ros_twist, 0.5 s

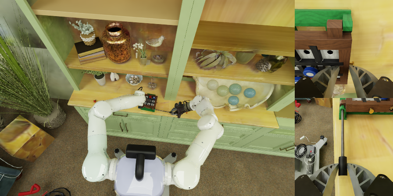R 528 -205 36, 8 64 -76, 99 -13 -1, 13. L 625 47 50, 49 -8 -87, 14 99 -1, 16. Camera -100 -33 1222, 54 3 -84, 7 -100 1

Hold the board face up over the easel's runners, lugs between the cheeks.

right_twist: {linear: {x: 0.000, y: 0.003, z: 0.000}, angular: {x: 0.00, y: 0.00, z: -0.01}}
right_gripper: {position: 0.000}
left_twist: {linear: {x: -0.002, y: -0.001, z: -0.004}, angular: {x: 0.00, y: 0.00, z: 0.00}}
left_gripper: {position: 0.000}
